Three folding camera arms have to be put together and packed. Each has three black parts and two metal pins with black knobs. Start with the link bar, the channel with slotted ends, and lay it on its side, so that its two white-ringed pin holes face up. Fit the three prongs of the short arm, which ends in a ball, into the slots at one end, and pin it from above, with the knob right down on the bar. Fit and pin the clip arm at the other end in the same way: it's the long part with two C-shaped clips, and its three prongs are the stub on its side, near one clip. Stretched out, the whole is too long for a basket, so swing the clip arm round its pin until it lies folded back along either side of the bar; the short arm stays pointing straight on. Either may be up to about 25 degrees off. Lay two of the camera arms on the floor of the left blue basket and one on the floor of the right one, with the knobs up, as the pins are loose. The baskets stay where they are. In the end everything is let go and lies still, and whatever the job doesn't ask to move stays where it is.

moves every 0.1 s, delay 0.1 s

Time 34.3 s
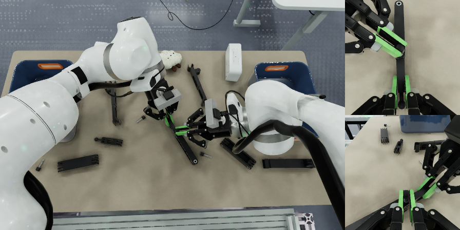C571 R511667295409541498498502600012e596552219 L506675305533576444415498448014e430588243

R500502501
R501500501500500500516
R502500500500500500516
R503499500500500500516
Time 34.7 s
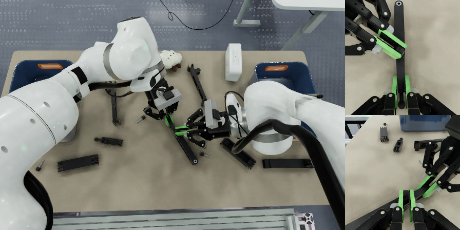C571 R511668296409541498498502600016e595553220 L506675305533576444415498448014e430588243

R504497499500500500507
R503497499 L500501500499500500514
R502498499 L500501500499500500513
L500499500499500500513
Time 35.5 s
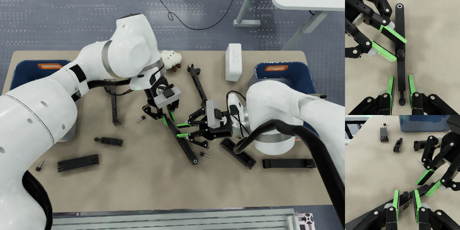C571 R512667296409541498498501600028e596552219 L506670306533577445415498447027e429586241

L467484495504473525500
L462497486507468527500
L463501482509468525500
L466506484511466521507
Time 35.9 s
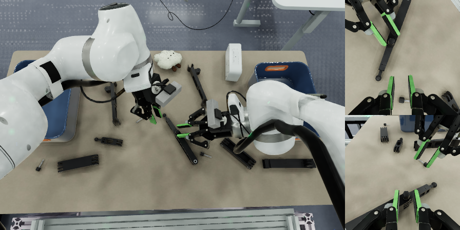C571 R513667296409541498498502600028e596552219 L493663304523589460447477419027e426568229

L469505486512465518507
R510489500500499499500 L471503487514464514507
R520478501 L474502489516464511500
R499483511502489494508 L477503491517464507500
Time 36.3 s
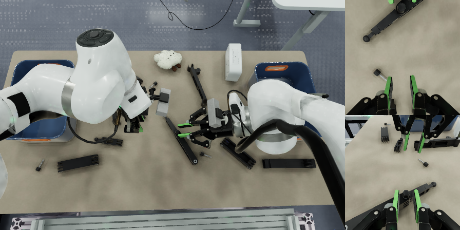C571 R515665296409542497498501600028e596553220 L480664299514598486501486401034e422553211

R470499518503479489508 L478503492517464505500
R444516529502474488507 L479503497518464501500
R445519531502474491500 L481502498519464499500
R453515529500474495500 L483502501516468496500
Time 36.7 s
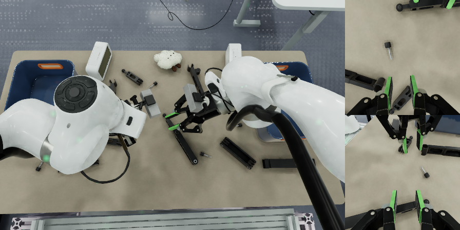C571 R502665303420554474468499595036e591560228 L472664297507598517553510416034e416545196

R472506518499485497500 L489501502511477497500
R472505516499487498500 L490501504510480496500
R482502509501490499500 L493500503508483496500
R478504512499490499500 L490500507510481495500
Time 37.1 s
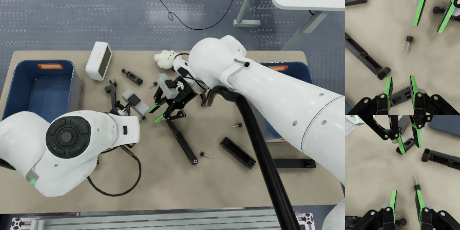C571 R489669310431557455446501584036e584577242 L467665298503594535579519442034e413544192

R490505505500496500500 L492501507508483494500
R489500506499495500500 L491500511509482494500
R492497503500497500500 L492501509508483494500
R493500502 L489501523508477492500
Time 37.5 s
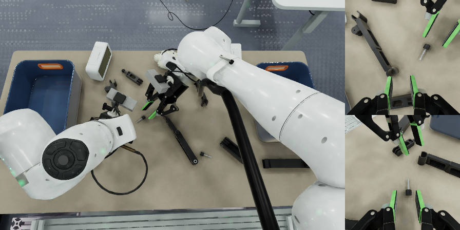C571 R484670312435557449439502579036e580586247 L463664301500588547593517467034e412543192

L492502521505482493500
R500497500 L488503531506478492500
R499498499 L494502518504483493500
L491500520505485495500
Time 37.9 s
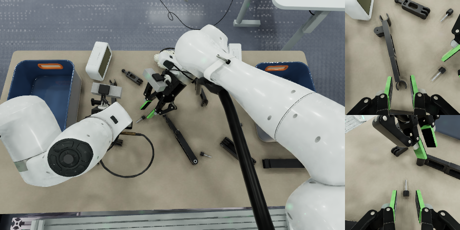C571 R484671313436557449439502579036e579589248 L459665310495585553600508497034e413545196

L491501517504484493500
R498499500 L492501512503490496500
L498501505501497499500
hold
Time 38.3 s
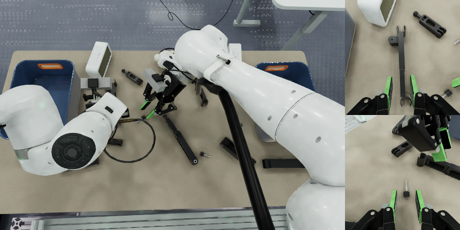C571 R483670312436557449439502579036e579589247 L456665315491582556599501514034e414546199

hold
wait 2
R495507497500498500500 L500511504
R490514493 L499523508501500501500
R491518494 L500528508
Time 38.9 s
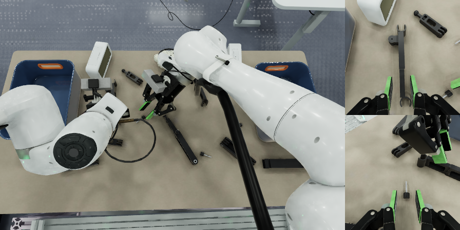C571 R482672311436557448438502578036e579589247 L456667316490582556599501515034e414546200

R496515499 L501522505
R501506501501499500464 L501508501500500500465
R501503501500499500464 L500503501500500500465
R500501500500500500466 L500501501500500500468
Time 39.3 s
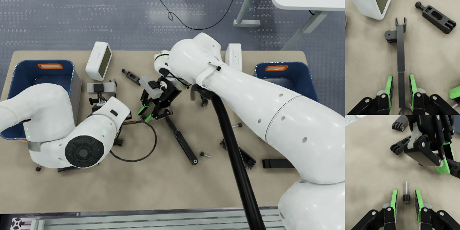C571 R480677310437557448437501578029e577591248 L456675317490582557599502515027e417549206

R500501500500500500476 L500501501500501500478
R506488498497503496486 L500501500500501500487
R511475496494506493488 L500501500500500500488
R530467485483515483488 L501487499500501500488
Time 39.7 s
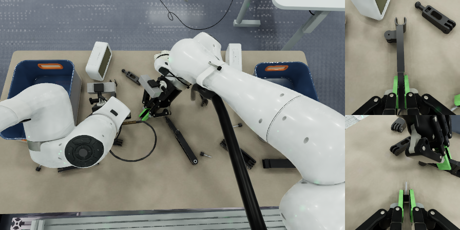C571 R481674310437558448440506580012e578589247 L456675317490582557599502514011e417549206

R546471476474523474488 L503473497499503500490
R556476468474525472490 L512454493497509505490
R532485480487513484490 L509468491496508506490
R533484476488513483490 L518464489495511508490
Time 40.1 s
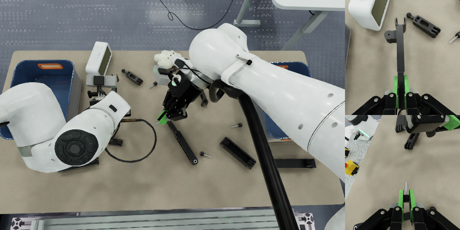C571 R499662302442562448474546585012e584571238 L459663316492583556600506506011e414546199

R543485473483522474490 L524456491494518511490
R560475465484526468490 L532437490493521514490
R553474469487528468490 L532439486492520514490
R544486473487530468490 L534447487491519512490
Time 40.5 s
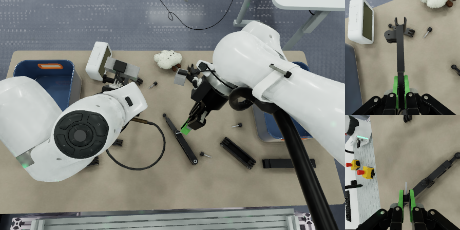C571 R519653291451572451523565573012e590557224 L470642312491585551595522479011e412543190

R541493481487533471490 L538456481487524510490
R540489483487534473490 L542462472483528509490
R537488485488536474490 L546482463479530504490
R535491486488536475490 L545495463479530501490
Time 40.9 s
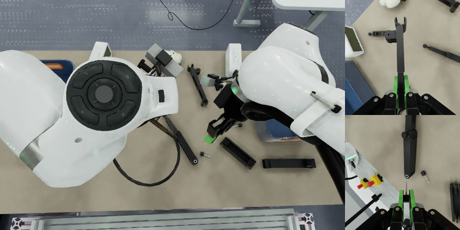C571 R536649283462582458578553534012e596548209 L487625303496593536577526441011e414543188

R531494487489537476490 L540502460480530495490
R527494488488538477490 L536499457481530491490
R513497493494521487490 L529497455485531487490
R503499498499505497490 L526498456488531484490
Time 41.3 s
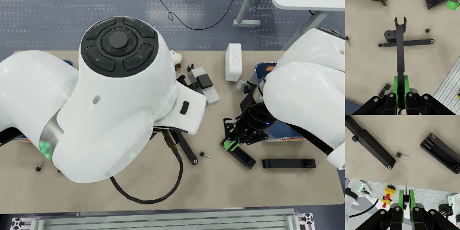C571 R548646279469587462595525481012e600544199 L504625286514599507543500410011e418544191

R499502501 L523510457493530481490
L520521458497530479490
L508545469501520481490
L498558478503512484490
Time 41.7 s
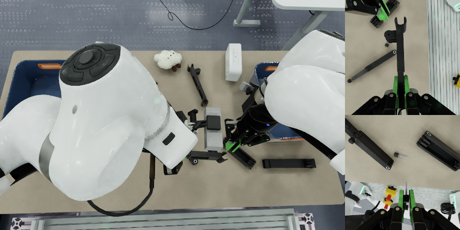C571 R548646278470588462595524479012e601543199 L514631269538592487498487401011e416543188

R486506494492517494490 L491565487507508486490
R472513488484534487490 L492563488507506487490
R452525486482530489490 L494561494506503491490
R441530490484522495490 L496560498504502494490
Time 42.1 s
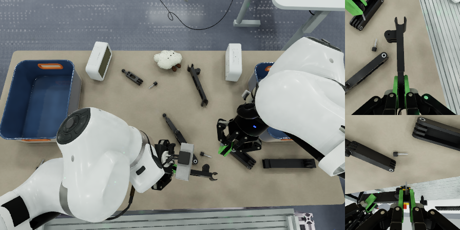C571 R541649275468585459586508449012e599544200 L510657263552584489485497401011e416543188

R460527496491511499490 L500540503502501497490
R484521501497503500490 L500524504
R500505501 L501505504
hold
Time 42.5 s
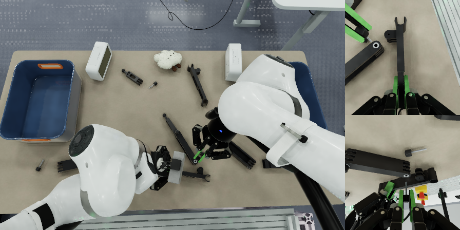C571 R527659272464581454577498437012e593547207 L509673263555583491484499401011e422546195

hold
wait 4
R499501499 L498502501501500500490
R498501498 L497504503502500499490
R498501499 L496504504
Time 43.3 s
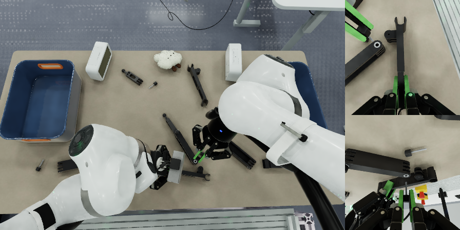C571 R527659272464581454577498437012e593547208 L509673264556583491484501401011e422546196

L497502505
L498501505
L498501503
L498502502
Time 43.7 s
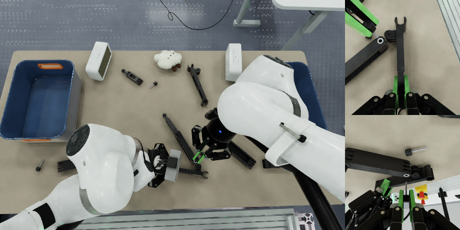C571 R527659272464581454578498437012e593547208 L508674265556582493484502401011e422547196

L499501502
L499501502
L498501503
L497500503
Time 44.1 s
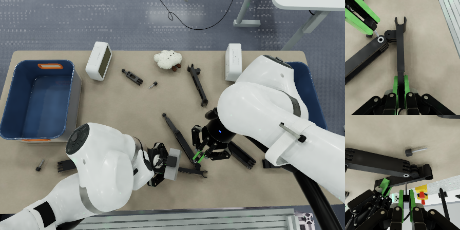C571 R527659272464581454577498437012e593547208 L508674266556582493484502401011e423547197

L498499504
L498500504
L497501506
L496502506
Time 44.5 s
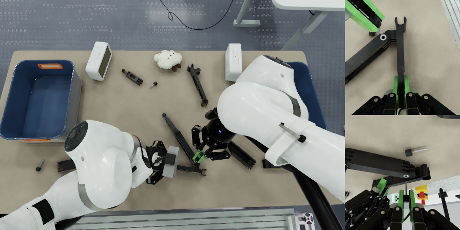C571 R527660272464581454577498437012e593547208 L507674268556582493484502401011e422547197

L496501507
L498500503
hold
hold
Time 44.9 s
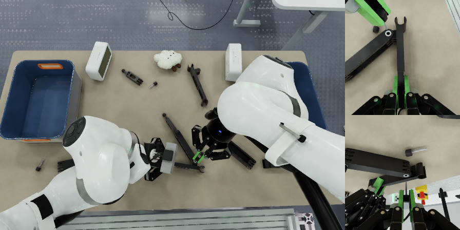C571 R527660272464581454577498437012e593548208 L505674270556582493484502401011e422547198

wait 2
R500503500
R500507500
R500510500
R500509501
R500506501
